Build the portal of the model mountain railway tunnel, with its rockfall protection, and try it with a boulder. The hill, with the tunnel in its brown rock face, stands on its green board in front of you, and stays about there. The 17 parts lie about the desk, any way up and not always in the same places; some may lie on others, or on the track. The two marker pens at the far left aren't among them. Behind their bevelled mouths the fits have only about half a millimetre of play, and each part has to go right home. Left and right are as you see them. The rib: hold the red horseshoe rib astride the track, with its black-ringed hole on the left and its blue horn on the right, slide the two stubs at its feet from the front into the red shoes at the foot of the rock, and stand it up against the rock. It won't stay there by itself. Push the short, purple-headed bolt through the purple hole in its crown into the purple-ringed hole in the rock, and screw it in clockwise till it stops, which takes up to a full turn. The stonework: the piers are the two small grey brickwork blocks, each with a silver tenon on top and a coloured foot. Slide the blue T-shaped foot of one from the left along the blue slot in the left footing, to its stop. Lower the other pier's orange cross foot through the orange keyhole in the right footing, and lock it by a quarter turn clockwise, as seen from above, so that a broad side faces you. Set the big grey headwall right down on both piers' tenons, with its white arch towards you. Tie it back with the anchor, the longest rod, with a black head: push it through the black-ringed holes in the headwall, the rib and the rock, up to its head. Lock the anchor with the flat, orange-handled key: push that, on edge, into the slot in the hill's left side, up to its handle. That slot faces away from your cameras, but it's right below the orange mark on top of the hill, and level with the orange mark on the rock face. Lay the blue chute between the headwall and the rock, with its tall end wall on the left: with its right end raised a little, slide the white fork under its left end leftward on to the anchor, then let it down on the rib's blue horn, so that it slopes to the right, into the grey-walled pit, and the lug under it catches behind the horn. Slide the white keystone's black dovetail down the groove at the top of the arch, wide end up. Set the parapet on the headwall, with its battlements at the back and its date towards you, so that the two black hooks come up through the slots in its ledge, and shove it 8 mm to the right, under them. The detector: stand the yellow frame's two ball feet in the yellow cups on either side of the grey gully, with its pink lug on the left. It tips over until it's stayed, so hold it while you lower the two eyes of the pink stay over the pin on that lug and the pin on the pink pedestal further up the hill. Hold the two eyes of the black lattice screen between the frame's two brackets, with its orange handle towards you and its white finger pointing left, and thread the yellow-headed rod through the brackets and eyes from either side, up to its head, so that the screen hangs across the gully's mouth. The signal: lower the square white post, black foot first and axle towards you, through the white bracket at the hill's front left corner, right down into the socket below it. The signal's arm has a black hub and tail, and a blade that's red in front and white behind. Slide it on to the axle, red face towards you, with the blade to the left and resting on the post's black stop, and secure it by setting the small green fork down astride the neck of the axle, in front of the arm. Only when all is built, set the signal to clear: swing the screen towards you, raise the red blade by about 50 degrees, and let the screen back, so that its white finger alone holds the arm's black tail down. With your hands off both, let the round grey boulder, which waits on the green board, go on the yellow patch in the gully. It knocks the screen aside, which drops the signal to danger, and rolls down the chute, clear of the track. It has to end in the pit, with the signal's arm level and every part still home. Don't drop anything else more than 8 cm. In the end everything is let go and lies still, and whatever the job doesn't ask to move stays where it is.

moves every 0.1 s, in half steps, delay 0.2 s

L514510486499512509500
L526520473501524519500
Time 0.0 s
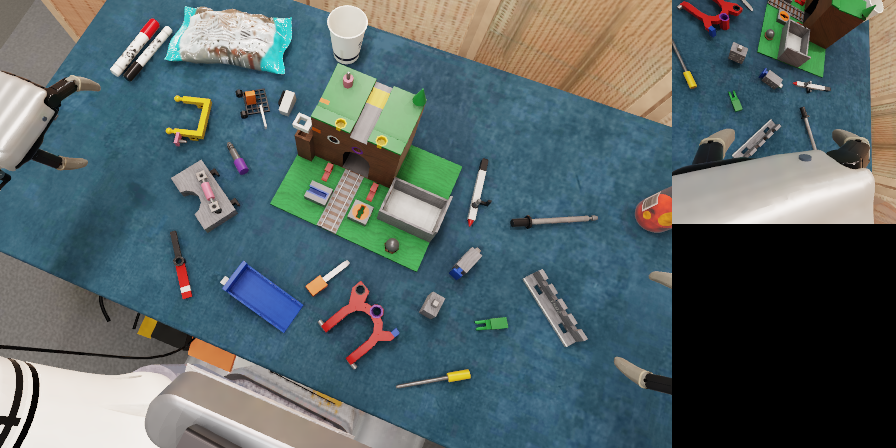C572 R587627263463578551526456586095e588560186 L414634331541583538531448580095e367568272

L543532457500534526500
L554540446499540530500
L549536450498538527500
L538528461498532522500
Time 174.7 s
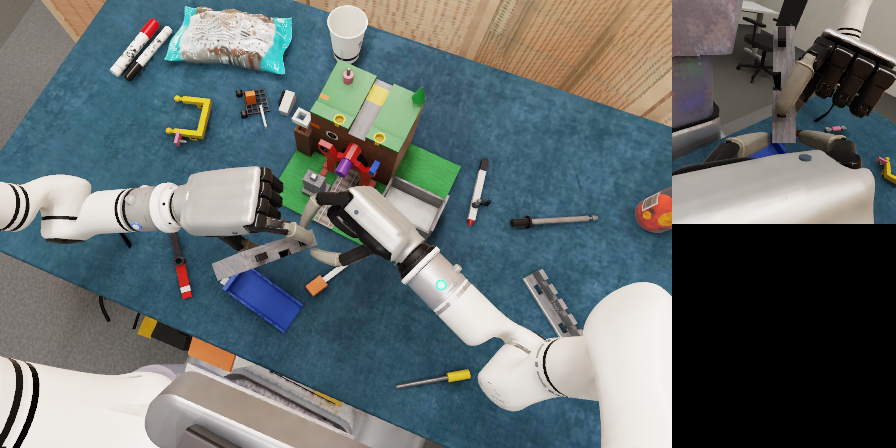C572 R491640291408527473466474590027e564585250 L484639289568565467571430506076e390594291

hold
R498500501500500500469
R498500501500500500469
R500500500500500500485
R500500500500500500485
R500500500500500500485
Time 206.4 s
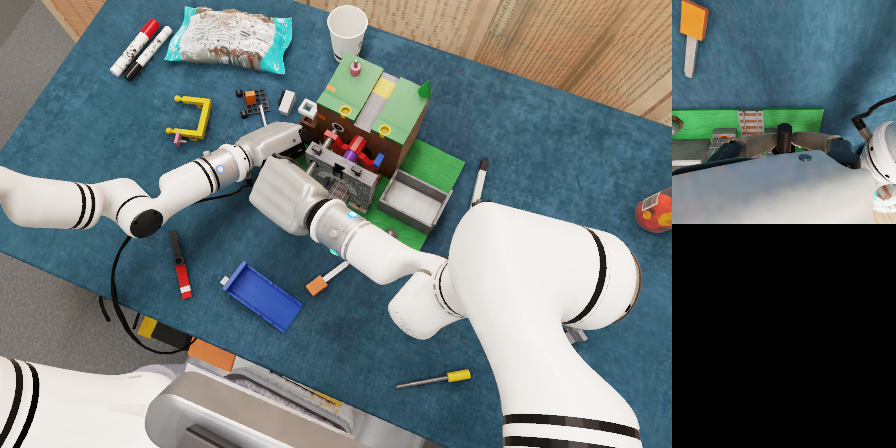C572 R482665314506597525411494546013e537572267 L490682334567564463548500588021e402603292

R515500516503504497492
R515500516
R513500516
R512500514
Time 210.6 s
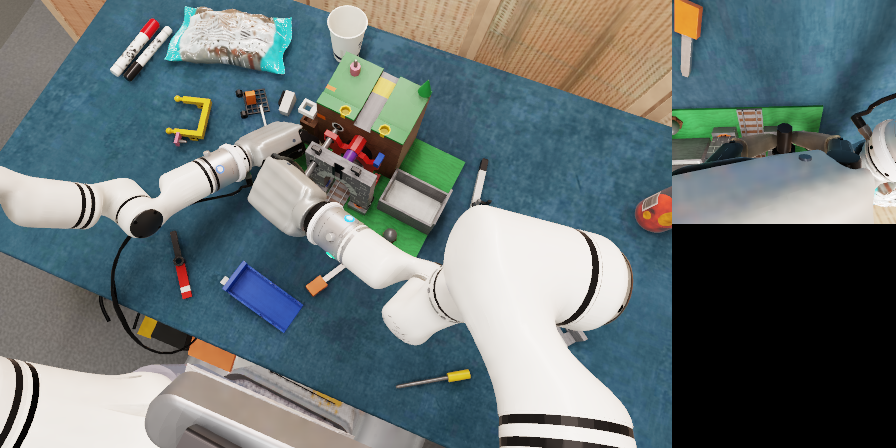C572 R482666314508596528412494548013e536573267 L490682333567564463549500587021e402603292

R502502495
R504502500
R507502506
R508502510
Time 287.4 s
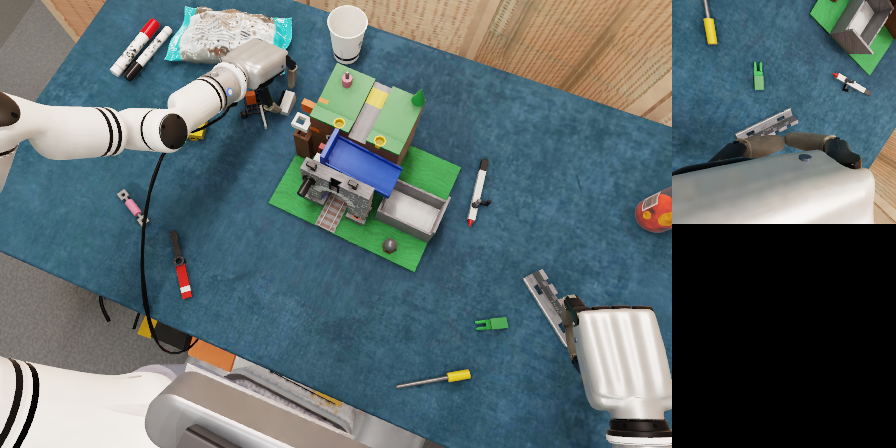C572 R574644264495593537487463592000e589573214 L476683373530595489540498591047e415593303

L507514495
L506516493
L506516493
L504510499
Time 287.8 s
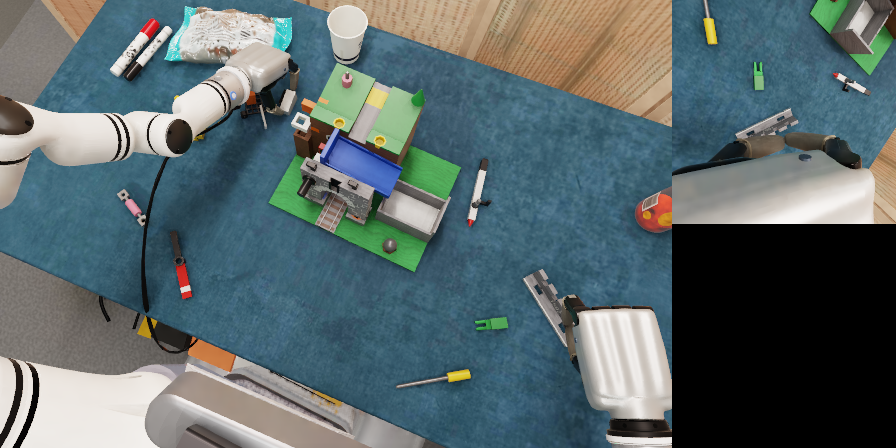C572 R574644264495593537487463592000e589573214 L477685373530595489540498591047e417595302

L504504499
hold
hold
hold
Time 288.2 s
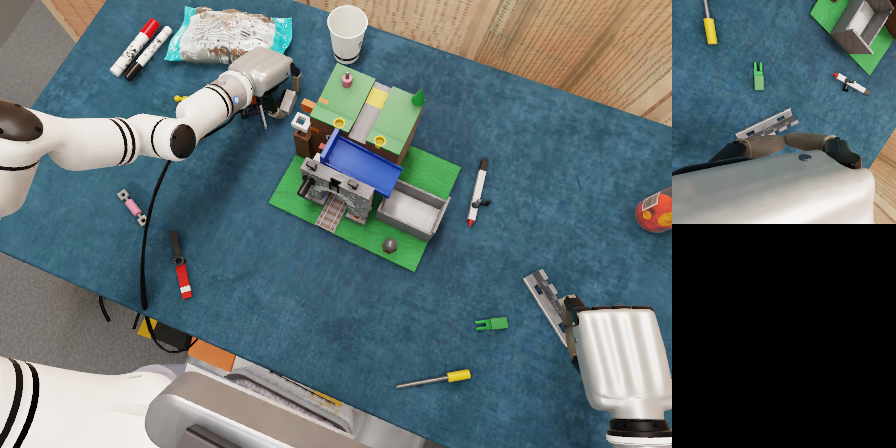C572 R574644264495593537487463592000e589573214 L477686373530595489541498591047e418597302

L502500499500500500460
L499500498500500500460
L501500497500500500465
L498500501500500500465
L497500503500500500465
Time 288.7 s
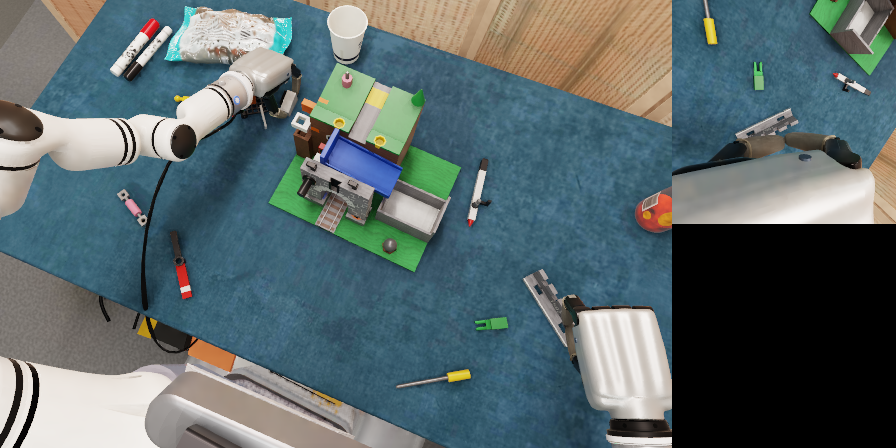C572 R574644264495593537487463592000e589573214 L478687372530595488541498591041e418597302

hold
hold
hold
hold
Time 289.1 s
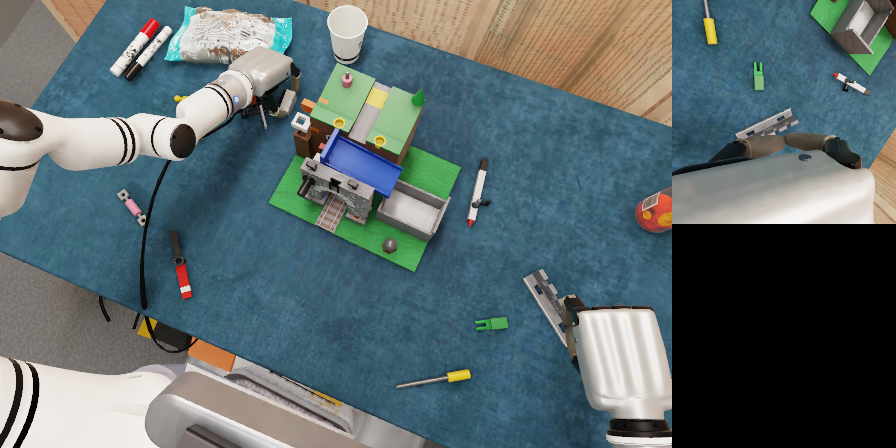C572 R574644264495593537487463592000e589574214 L477686373530595489541498591041e416595302

R486494514505494502540 L501478497
R471488529510488504540 L501454497
R449474544520478507526 L500420496500506489490
R438466550525474507507e497512508 L500402489500516485490
R431458553526472507500e496512506 L504392473501524487490
R429456550526472507500 L510384460502526488490
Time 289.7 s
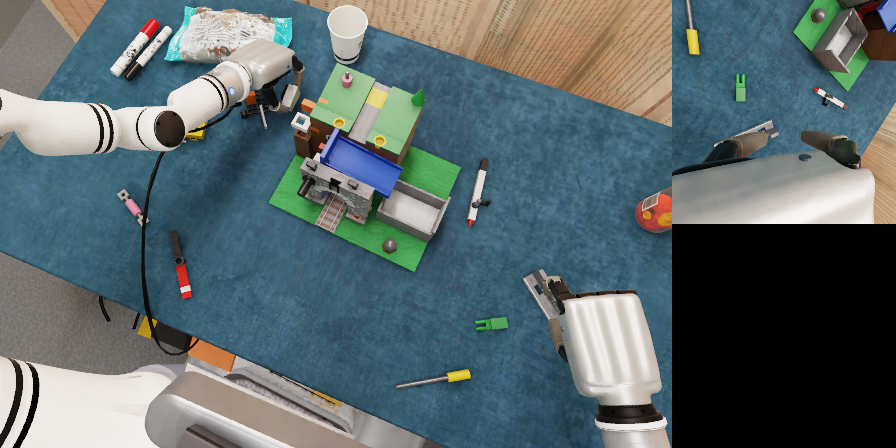C572 R565639271486588546477452585033e588576217 L480673369535592485547497588041e408587304

R426452547528470506500 L516384448501526487490
R425448543530470505500 L517386446502526484490
R424446541531470503500e490514519 L522396437502528484490
R425444539531470503500e490514517 L525404432503530486490
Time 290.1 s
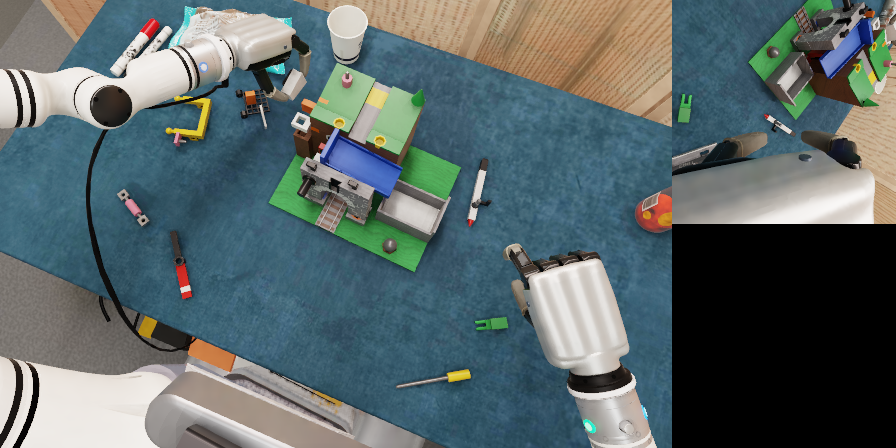C572 R551630281472577558464436567033e586579221 L484649358543587477562491578041e395574303

R425448539532472500500 L532416423504532488490
R422450537532472498500 L538422416507534486490
R423456544530476494500 L548436405503534481490
R423462550531478492500e473520539 L553448401503536480490
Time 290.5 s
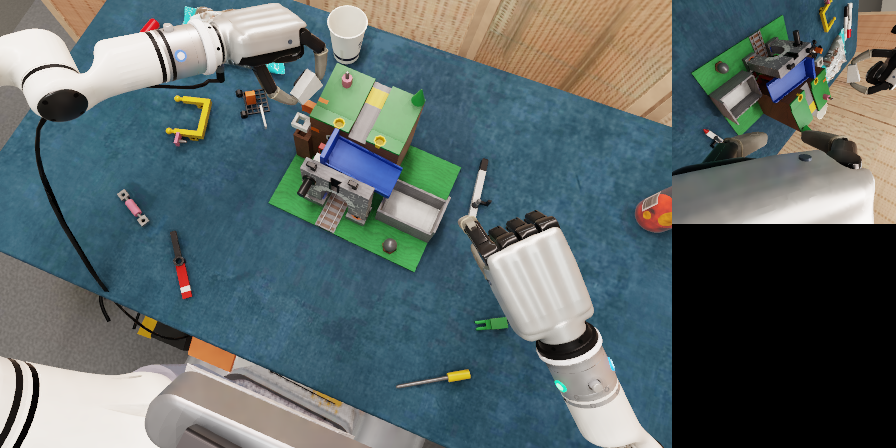C572 R535620289459563566452423543033e583582227 L492631341548581466575482563041e390566301

R428482557526484494500e467530535 L559466395502538478490
R435498563521490494500 L563476393502538478490
R449510555513494495500 L554490409500534478490
R464514545507496497500 L543496429499532481490
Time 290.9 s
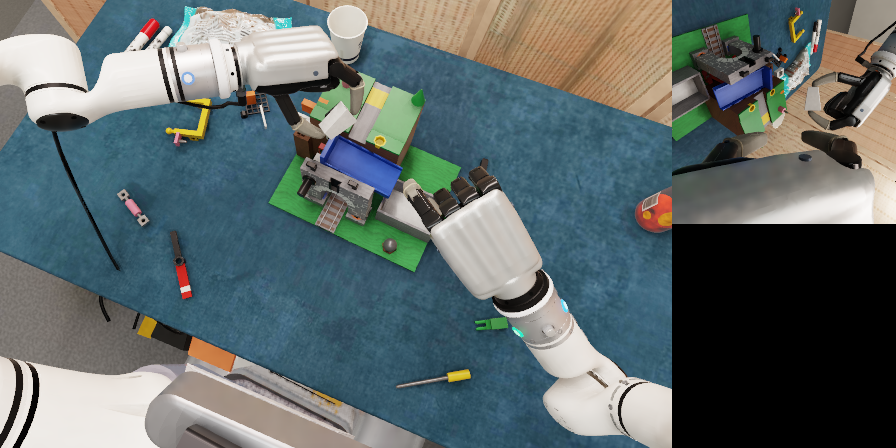C572 R520615300453552572444420522033e577587235 L504623320549574454585469542041e394564303

R484508524 L521502461500518489490
R495500509 L509500484500508496490
hold
hold
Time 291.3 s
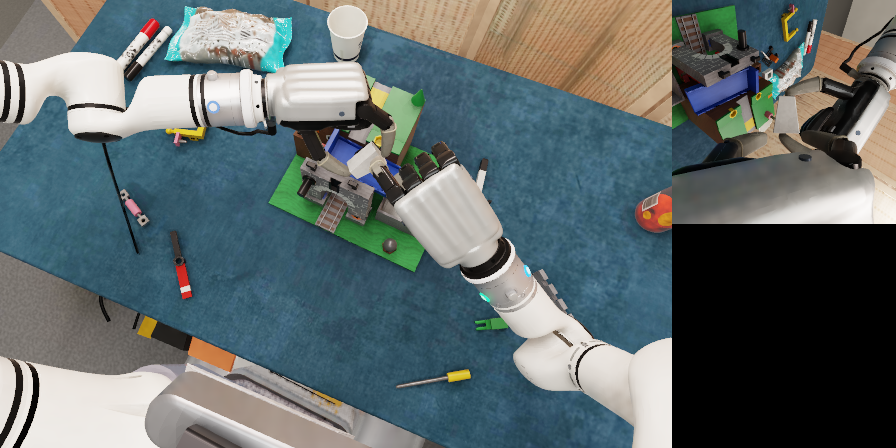C572 R516617305453551572443420518033e571591240 L509622311549569447587462531041e400569306

hold
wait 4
R496506510
R490510517501500504500
R488512518
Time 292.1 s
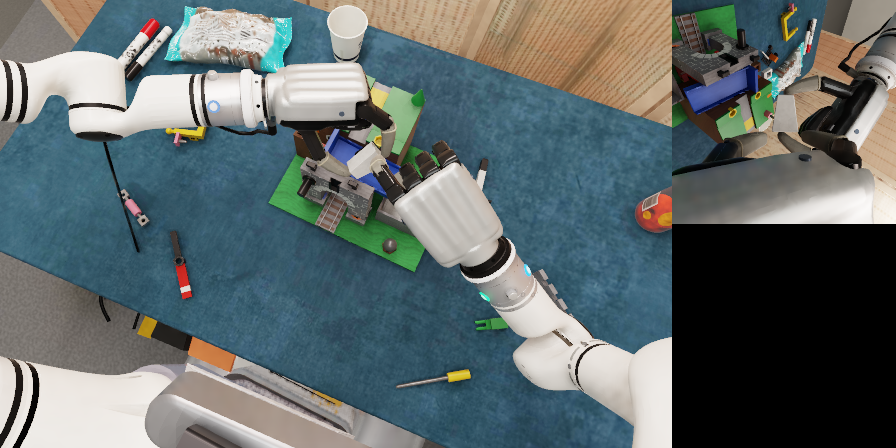C572 R516617306453550572443420518033e570592240 L509622311549569447587462530041e400569306

R494508511
R495506509
R493506509
R491508510
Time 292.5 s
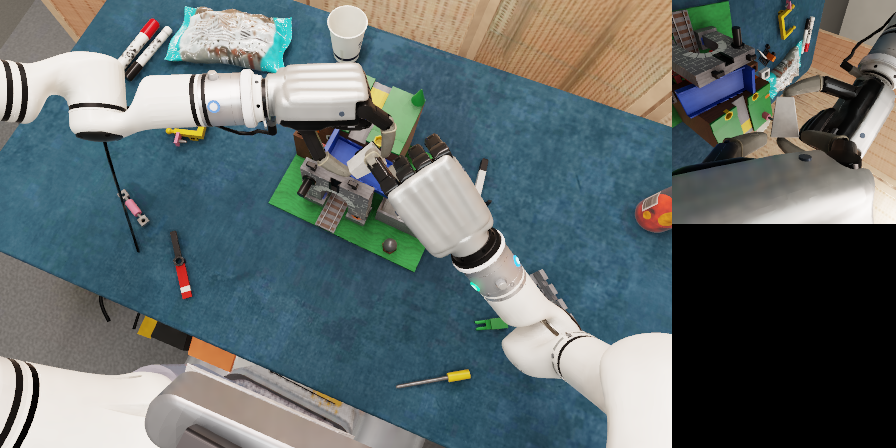C572 R514619309452549573444419518033e567595241 L509622311549569447587462530041e400569306

R492508512
R493508509
R496506506
hold
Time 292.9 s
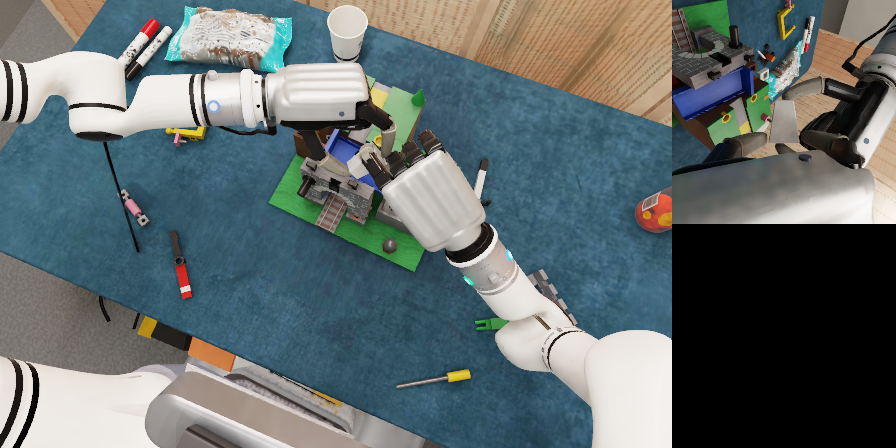C572 R513620311452549573444419517033e565597241 L509622311549569447587462530041e400569306

hold
hold
hold
R500500500501500502463
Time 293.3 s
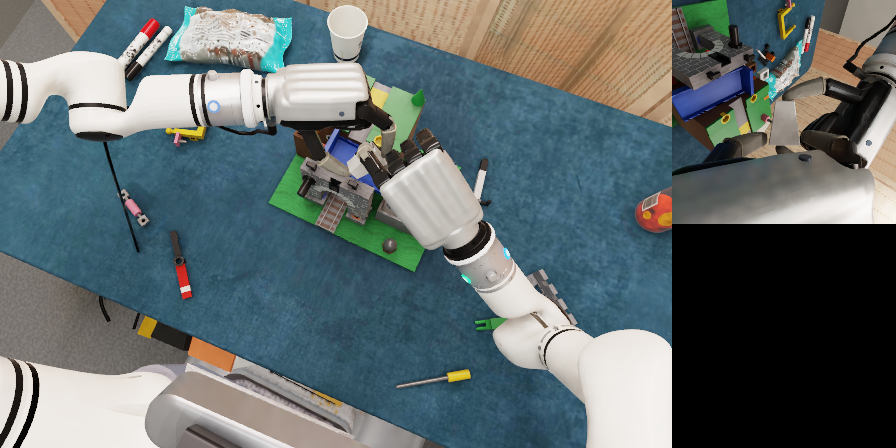C572 R513621311452549573444419517033e564597241 L509622311549569447587462530041e400569306

R500500500501500502463
R501500497500500500478
R501500497500500500478
R500500500500500500478
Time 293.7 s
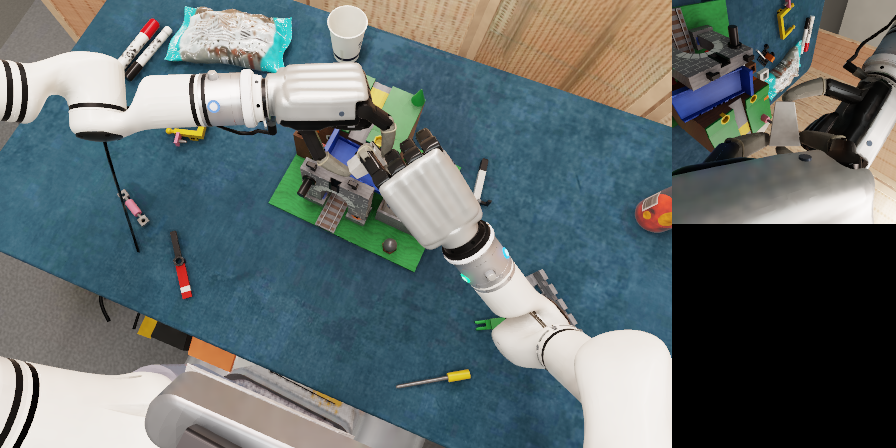C572 R512621312452549573444419518027e564598241 L509622311549569447587462530041e400569306

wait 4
L500500500500500500519
L500500500500500500519
L500500500500500500515
L500500500500500500505
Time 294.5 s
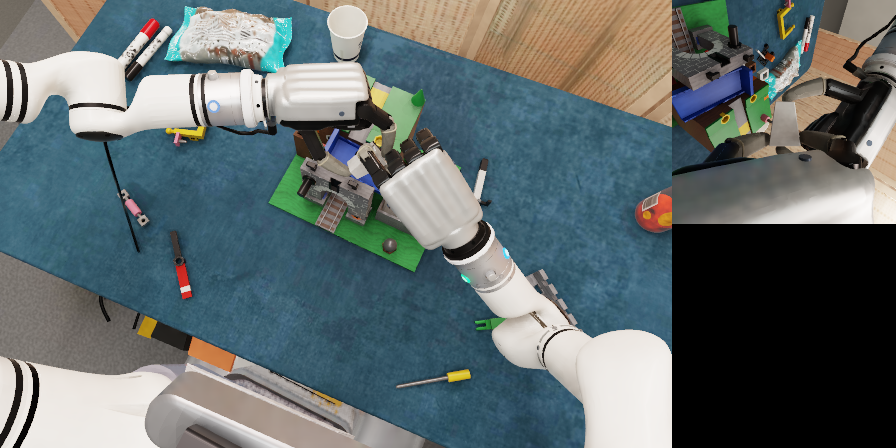C572 R512621312452549573444419517027e564597241 L509622311549569447587462530045e400569306

hold
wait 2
L490484513
L479470523
L463466536504498500500
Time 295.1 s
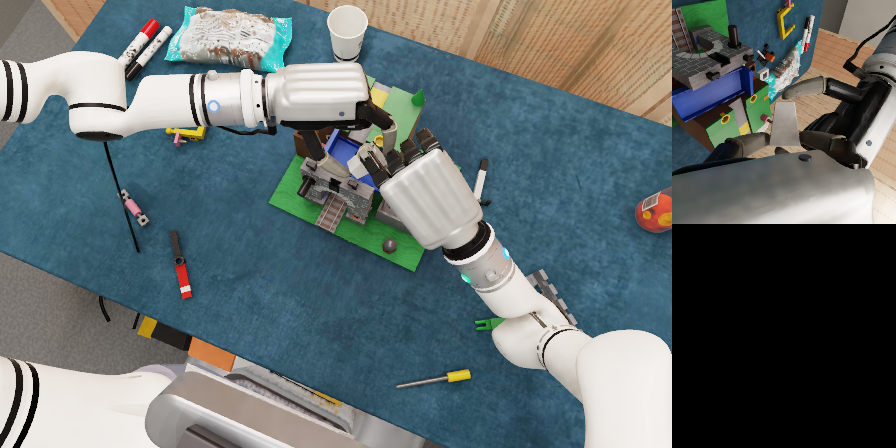C572 R512621312452549573444419517027e564597241 L509621311549568446587462531046e399567306

L454470536507496501500
R494506496503506486490 L424490537513492501500
R489514494506512472490 L398508536517488500500
R473526487503512464490 L386532526519482503500
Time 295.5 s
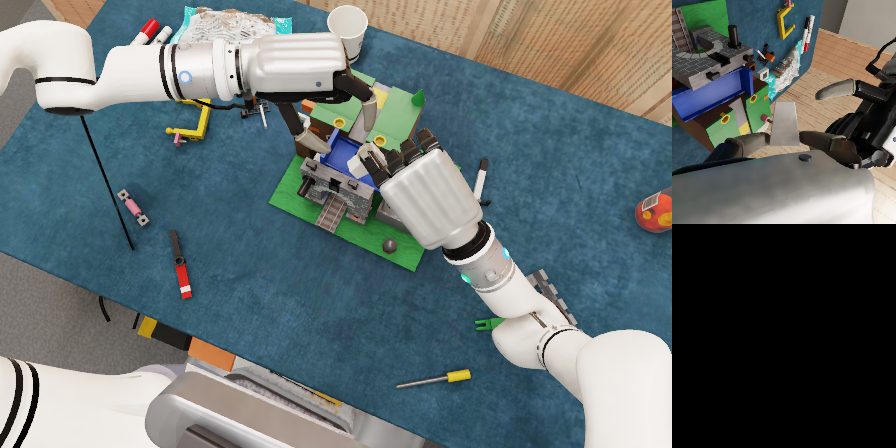C572 R513621312457549576442421518027e565596242 L499615318550571451586460531046e394562303

R466536486504514457490 L387542519523478504500
R462542485504514455490 L386552507521474504500
R462544487504516455490 L387554504522470506500
R463546489504518455490 L388552500521466509500
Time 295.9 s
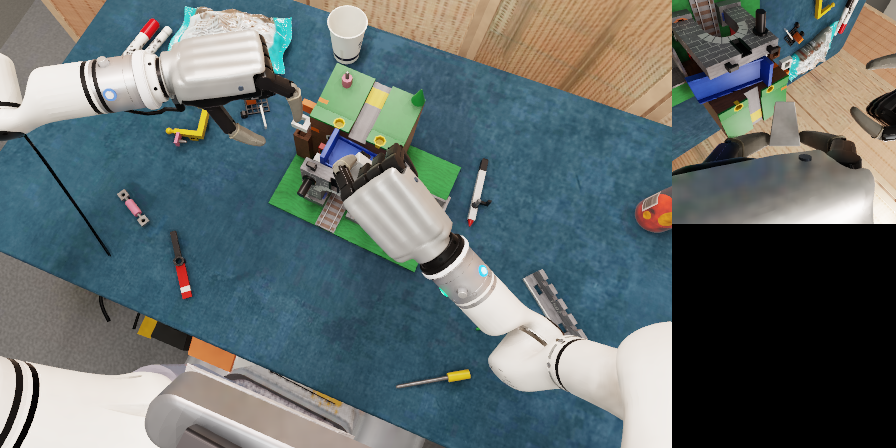C572 R507627310482554582422441522027e569590243 L476624323554579471582457536046e382562293

R464548491504518455490 L389550497522464511500
R465550494504516457490 L387550491521464515500
R467550498504516457490 L389548486520464518500
R473554507504518457490 L388540484519464520500
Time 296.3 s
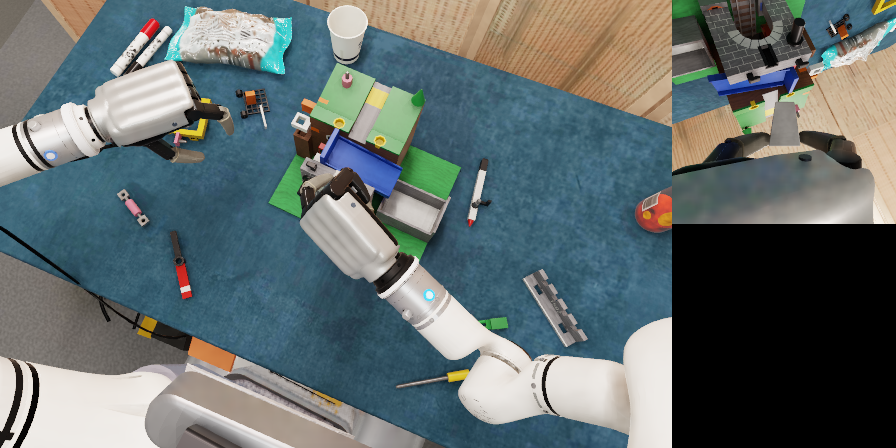C572 R501637308512549586410468531027e569590243 L453635322550587500576457548046e370565278

R475556514503520458490e472544490 L389536482517464521500
R491552525501518465490e473538491 L407526483513472521500
R502546532500512474490 L424518483509478516500
R508526525502508484490 L458506493506488509500
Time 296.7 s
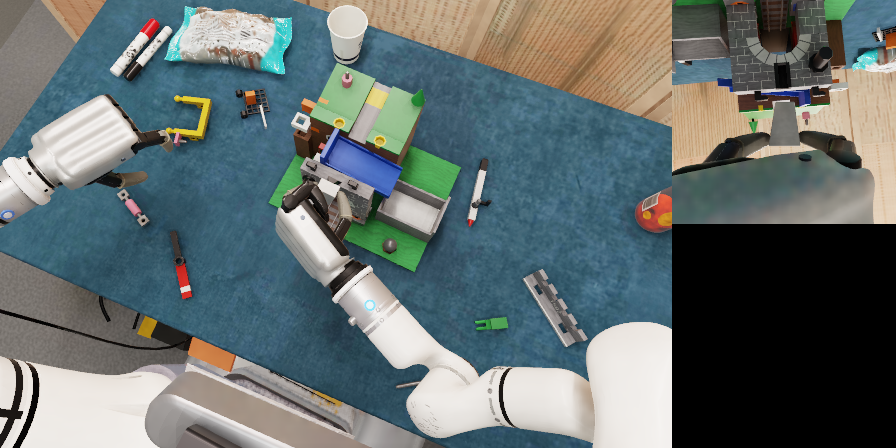C572 R496647311537538585409495542027e564596243 L432643319532592521571461559046e364566264

R501508508 L486502497
hold
hold
hold
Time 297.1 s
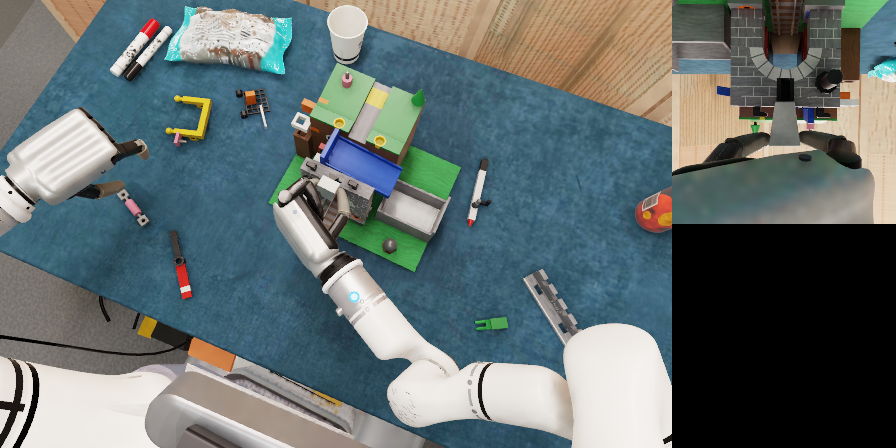C572 R497651314542534584411501545027e562598243 L427644318528593525569462562046e363565259

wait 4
R502504506499496503490
R504506511498494505490
R506504510
R501508504
R499514498
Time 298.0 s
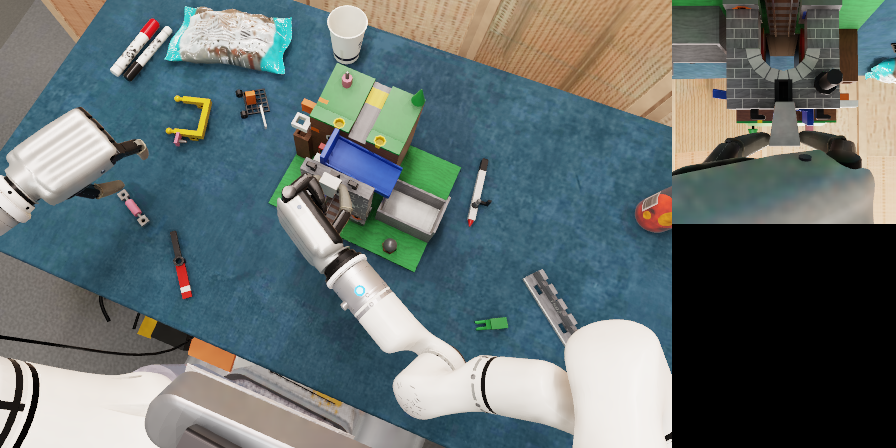C572 R498651316540536584410499543027e561598244 L427644318528593525569462562046e363565259

R499516498
R499512498
R501508497
R501506497
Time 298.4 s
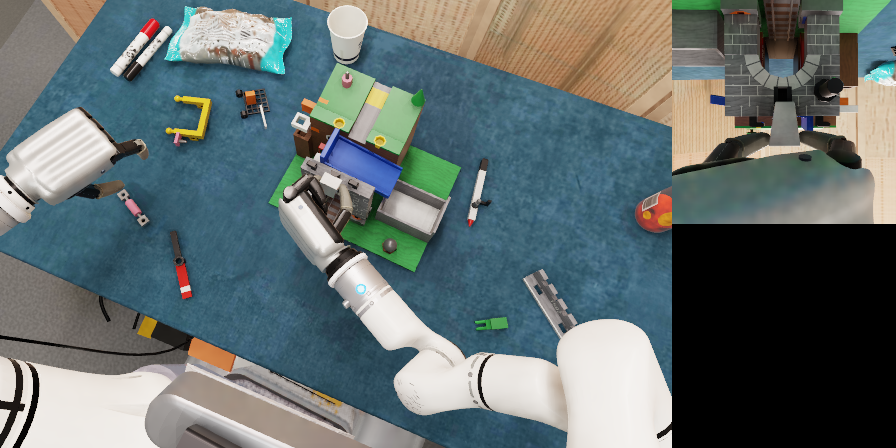C572 R498653316540536585410499543027e560599244 L427644318528593525569462562046e363565259

R501506497
R501506497
R501506497
R501504497
hold
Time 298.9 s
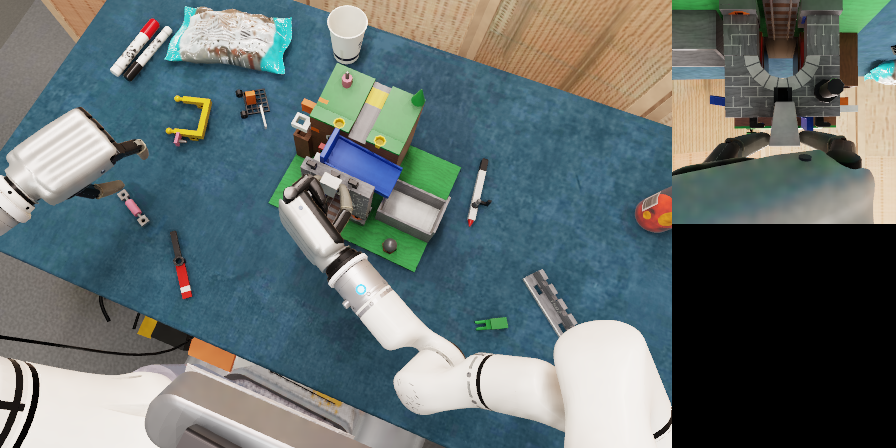C572 R498654316539536585409499542027e560599244 L427644318528593525569462562046e363565259

hold
hold
R500508500
R501516502
R500518500
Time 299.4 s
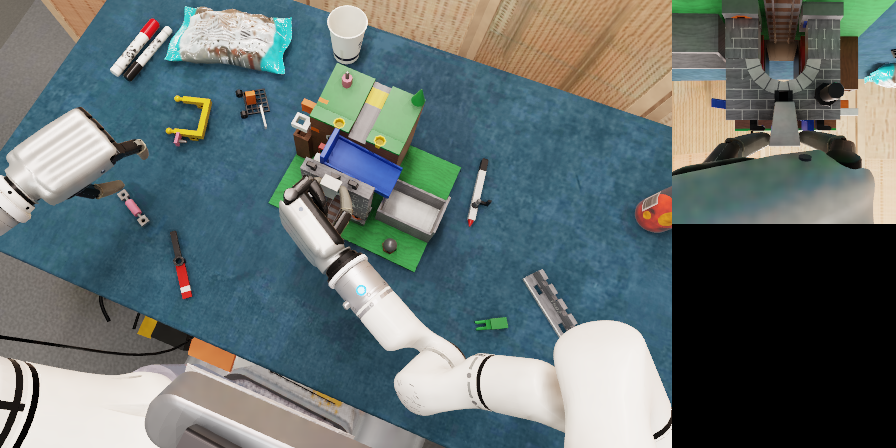C572 R498655316540536584410499543027e560599243 L427644318528593525569462562046e363565259

R500514500
R500512500
R500512500
R500512500
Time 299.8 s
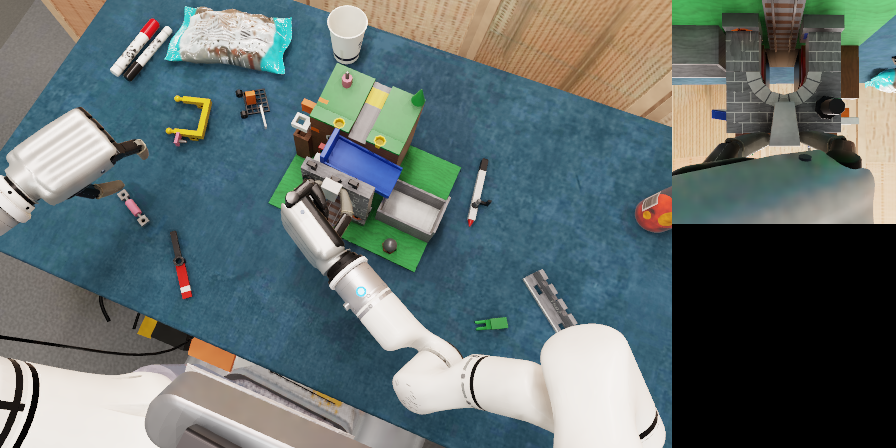C572 R498658316540536584410500543027e558601243 L427644318528593525569462562046e363565259

R498512501
R498508501
R500502500
hold
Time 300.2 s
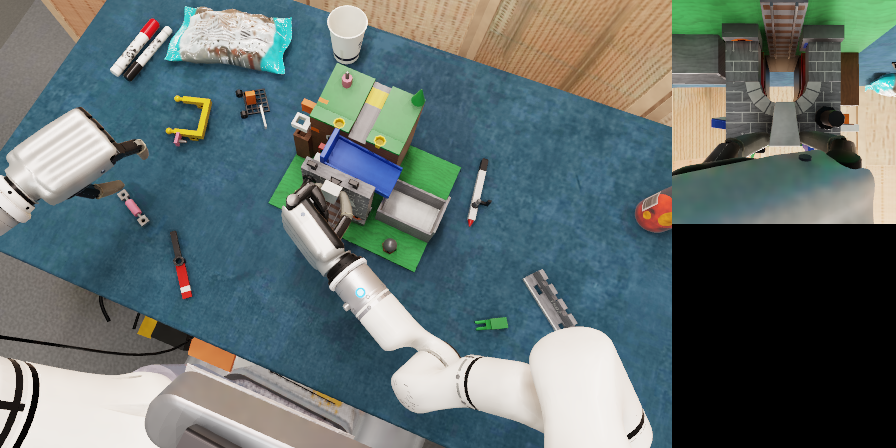C572 R498660316540536585410499543027e557603243 L427644318528593525569462562046e363565259

hold
R499502498498500501519
R499502498498500501519
R500502500500500500514
R500500500500500500505
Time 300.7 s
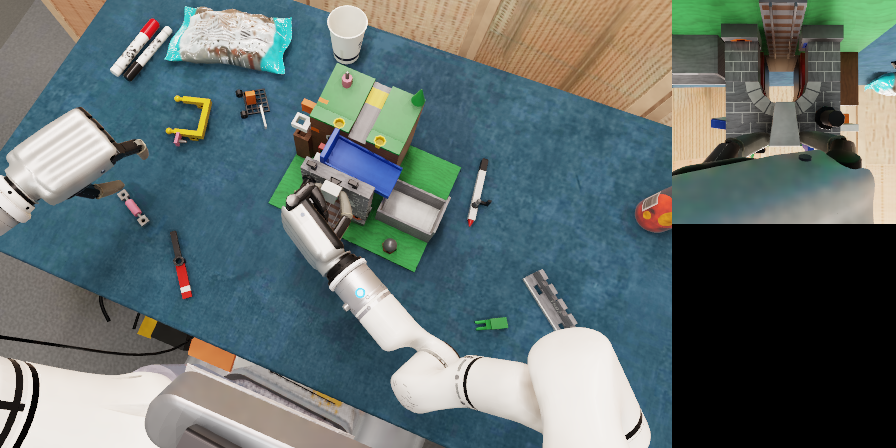C572 R498660316539536584409499542031e556603242 L427644318528593525569462562046e363565259

hold
hold
hold
R493490481
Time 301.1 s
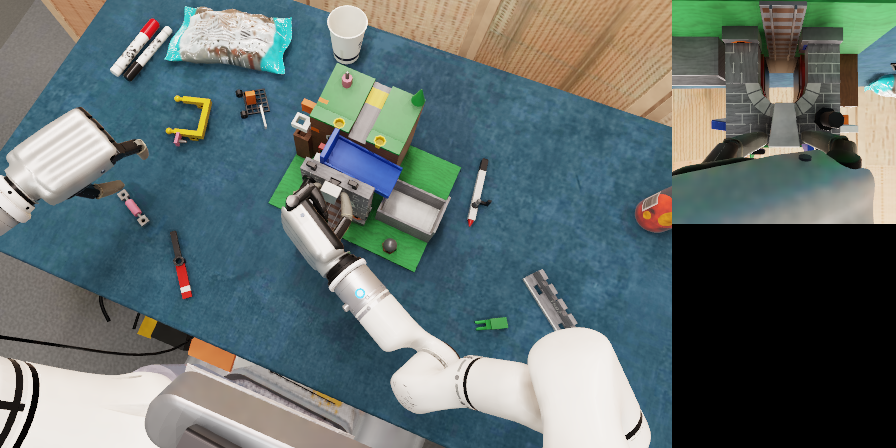C572 R498660316539537584409499542033e557603242 L427644318528593525569462562046e363565259

R483482462
R490480452499508518500
R505478453497516531500
R531474453500524543500
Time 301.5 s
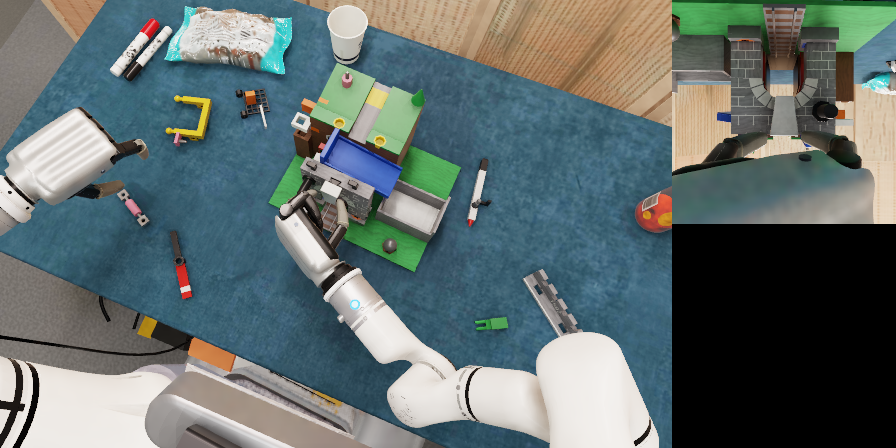C572 R496658310540538584410496544033e558604239 L427644318528593525569462562046e363565259

R548470453500528549500
R568470454500530549500
R572472454500530549500
R581476455500530549500
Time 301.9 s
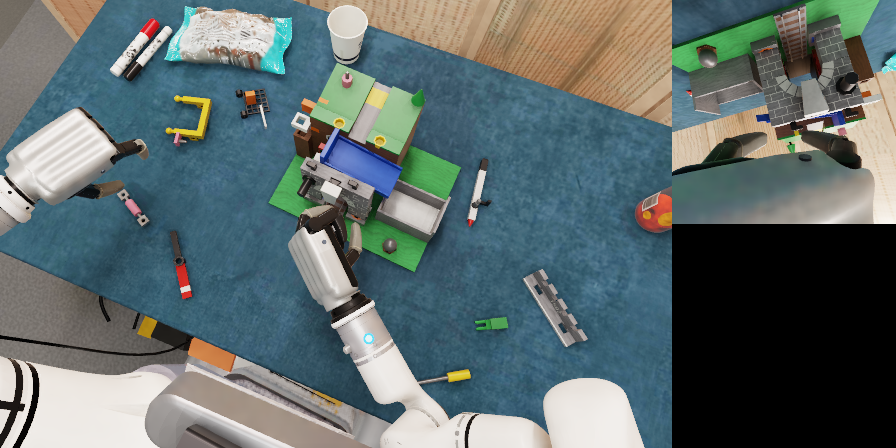C572 R506652300540552575427469560033e561609228 L427644318528593525569462562046e363565259

R583478454500530549500
R587484454501530547500
R590490455500530549500
R596496455500530549500
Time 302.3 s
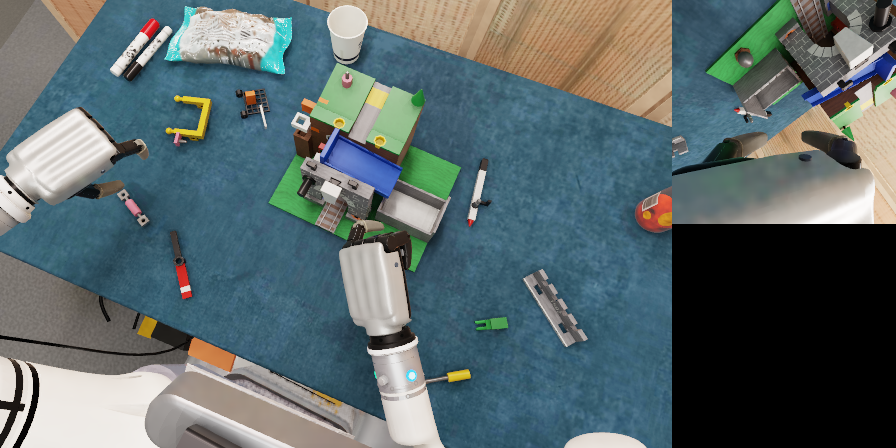C572 R523649291533566567457447573033e564611216 L427644318528593525569462562047e363565259

R598500454500530548500
R600508454500530548500e518488437
R602512453498532548500e518484437
R607518455497532546500
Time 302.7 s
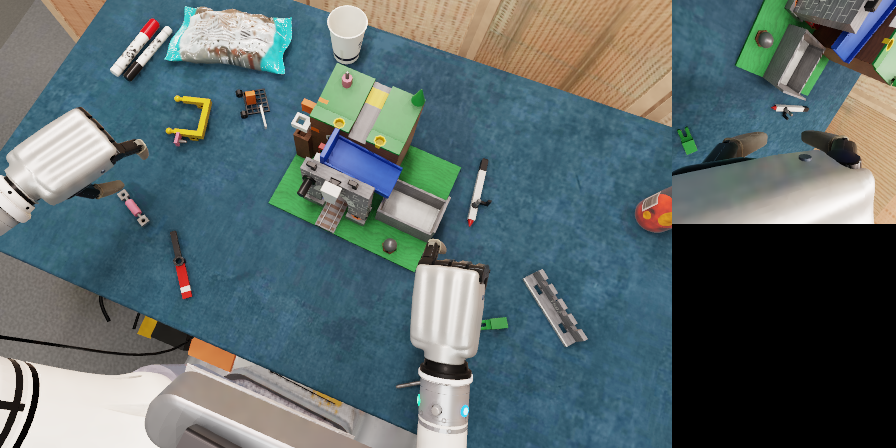C572 R542649281519577561495439579033e567610205 L427644318528593525569462562047e363565259

R607522455500532548500
R607530455499532546500
R607534455497532546500
R605542456497530546500
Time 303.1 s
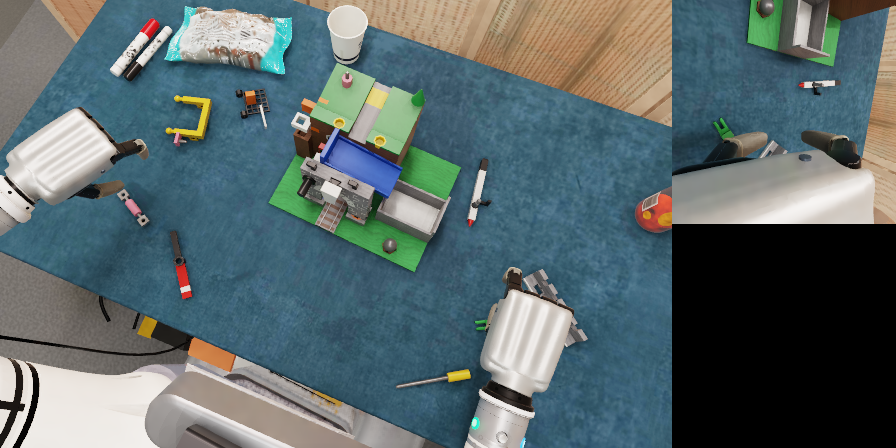C572 R563654272502581558534445576033e571606194 L427644318528593525569462562047e363565259

R605548456497530546500
R601554457497530546500
R600556460497532546500
R592558467495530547500
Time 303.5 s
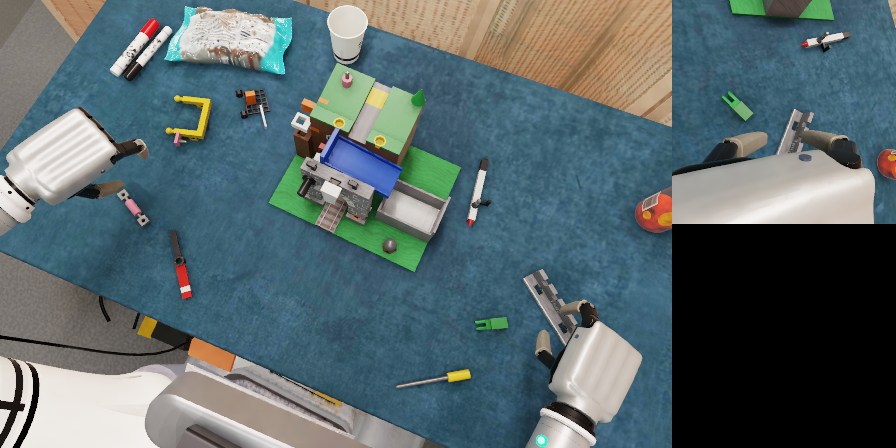C572 R584663263485579559566464566033e576599189 L427644318528593525569462562047e363565259

R586560472496530549500
R560554489498526544500
R538548502498522538500
R514526507499512520500
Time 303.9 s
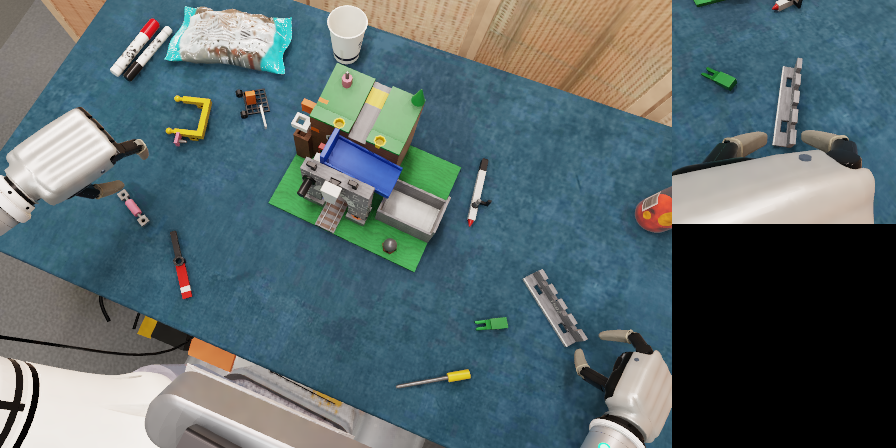C572 R600676257471573562587492549033e579594187 L427644318528593525569462562047e363565259

R506506504500504504500
hold
hold
hold
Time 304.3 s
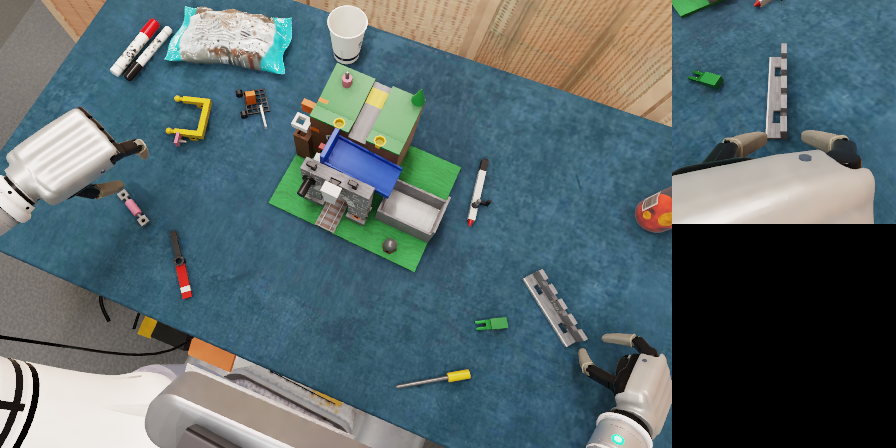C572 R602679258468570563589500545033e580593189 L427644318528593525569462562047e363565259

hold
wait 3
R500500500500500500481
R500500500500500500481
R500500500500500500493
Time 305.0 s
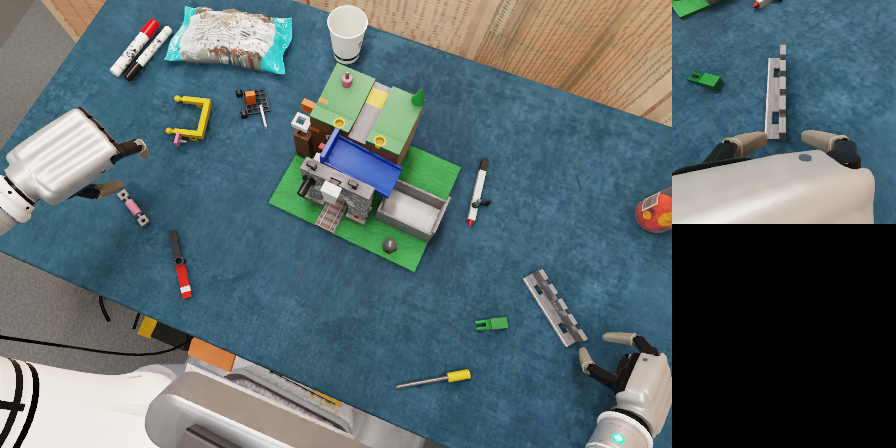C572 R602679258468570563589500545031e580593189 L427644318528593525569462562047e363565259

hold
hold
hold
hold
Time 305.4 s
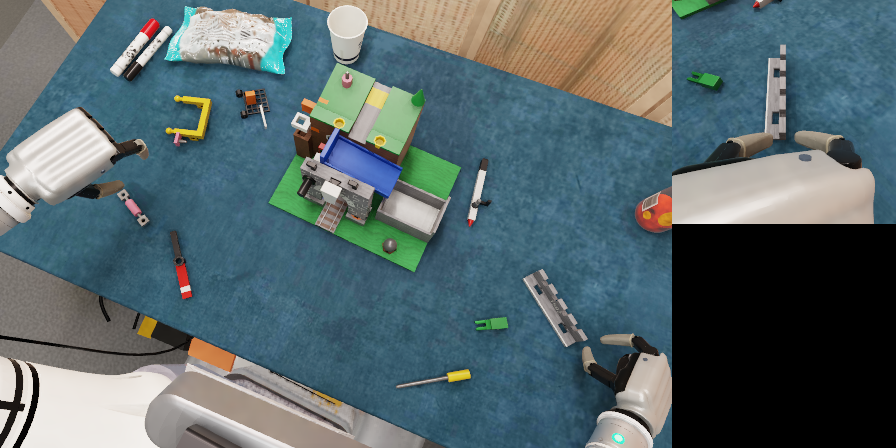C572 R602679258468570563589500545020e580594189 L427644318528593525569462562047e363565259

R497510508
R493516514
R491518514
R495512509
R497510508
R497510508
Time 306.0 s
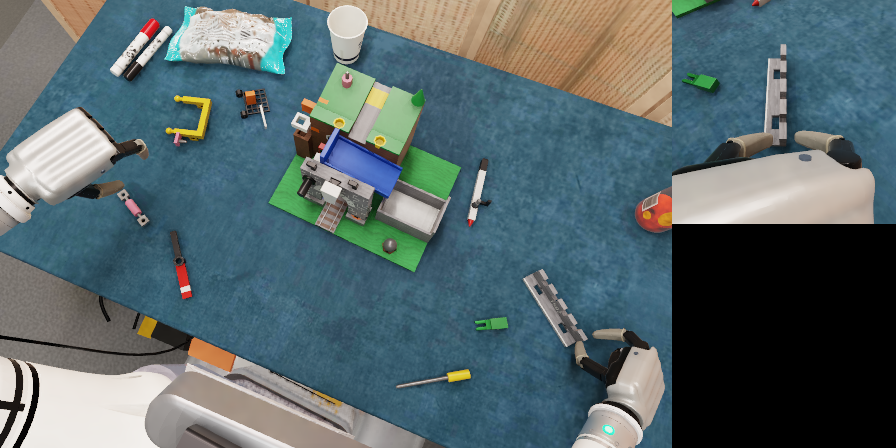C572 R600682261468570563589501545020e578596191 L427644318528593525569462562047e363565259

R495510509
R495510509
R497510510
R498506505
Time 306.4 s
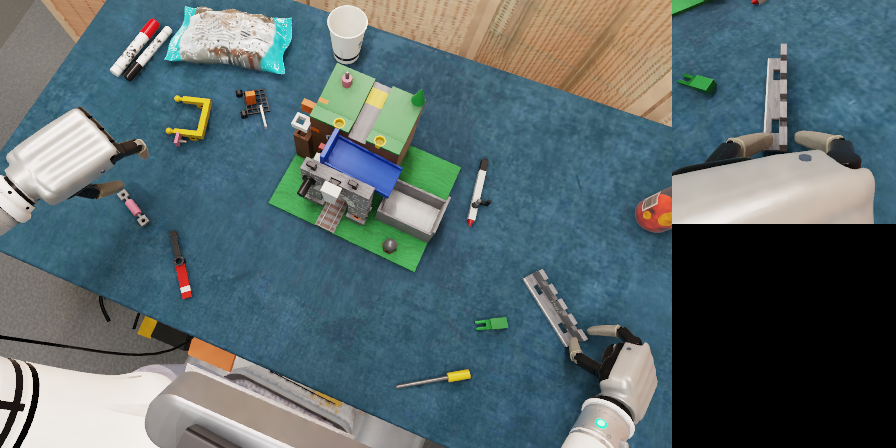C572 R600684263468570564589500545020e577598192 L427644318528593525569462562047e363565259

hold
hold
hold
R502500499500500500481
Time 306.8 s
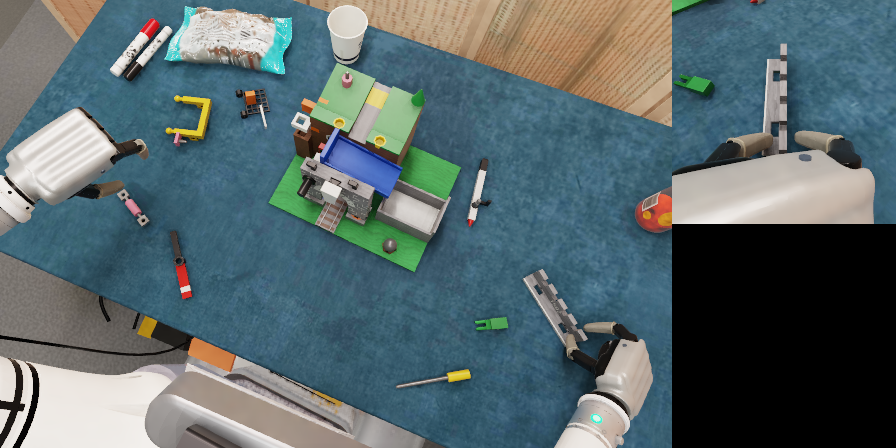C572 R599684263468570563589501545020e577599193 L427644318528593525569462562047e363565259

R502500499500500500481
hold
hold
hold
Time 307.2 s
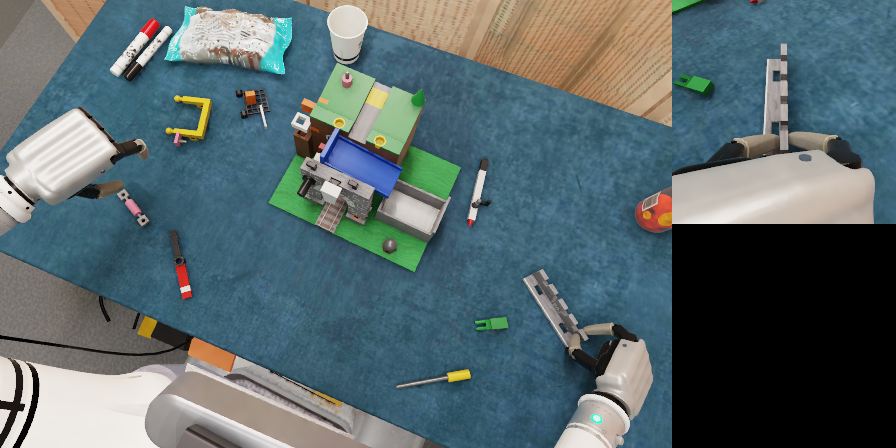C572 R599684263468570563589501545006e578598192 L427644318528593525569462562047e363565259

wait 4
R500478500
R500456500
R490434517502498499499
R476426531503496501499
R451422554505492502499
R438422566506490500499
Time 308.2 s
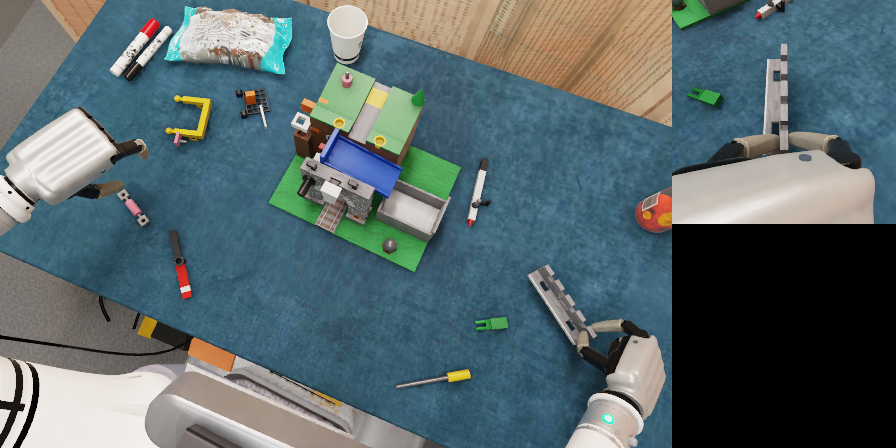C572 R597673266466571562588500547006e581593192 L427644318528593525569462562047e363565259

R423428572507488501499
R420434571505488502499
R414444571503486503499
R410448571503486503499
